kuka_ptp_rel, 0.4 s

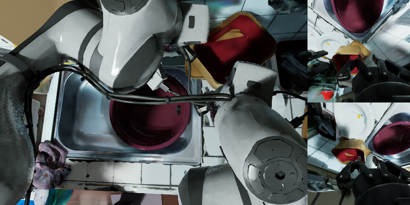R joints 4 -19 6 -150 -7 164 -12, 527 -215 389, 54 3 -84, -39 89 -23, 51. L joints -27 27 -9 -85 6 131 14, 646 -122 388, 28 -18 -94, 77 63 11, 52. Camera 358 -130 916, 24 15 -96, 2 -99 -14

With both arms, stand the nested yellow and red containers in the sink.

R: PTP_REL {A1 -0.16, A2 2.12, A3 -0.09, A4 1.02, A5 -1.01, A6 1.16, A7 -0.43}
L: PTP_REL {A1 -2.13, A2 8.81, A3 0.07, A4 14.12, A5 0.52, A6 -5.95, A7 0.69}
L: GRIP(51.0)
